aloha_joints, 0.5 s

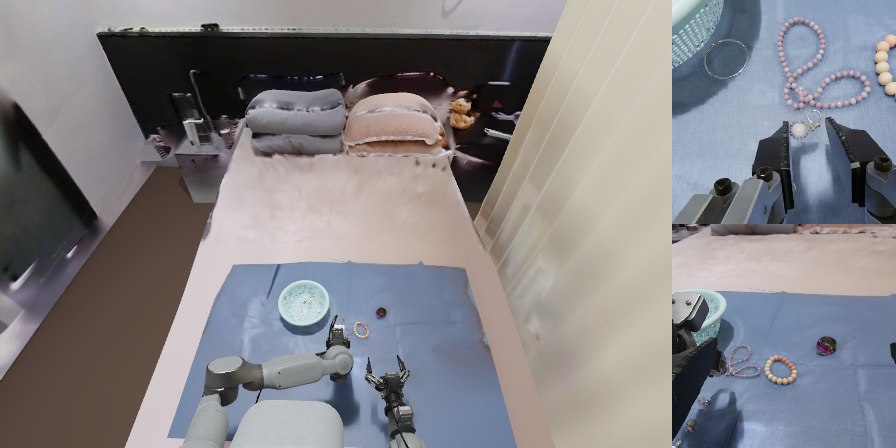R joints -101 77 34 127 14 -10 -4, 427 -209 241, 96 14 -24, 14 -99 -2, 100. L joints 8 -80 60 -77 -103 4 -69, 571 -50 57, 60 4 -80, 5 -100 -1, 22. Camera -44 -68 1395, 68 3 -73, 4 -100 0
[0.144, -1.402, 1.049, -1.344, -1.797, 0.063, -1.204, 0.22, -1.755, 1.341, 0.600, 2.220, 0.236, -0.172, -0.064, 1.00]

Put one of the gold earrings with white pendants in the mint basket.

[-0.015, -1.216, 0.937, -1.382, -1.925, 0.362, -1.064, 0.11, -1.755, 1.341, 0.600, 2.220, 0.236, -0.172, -0.064, 1.00]
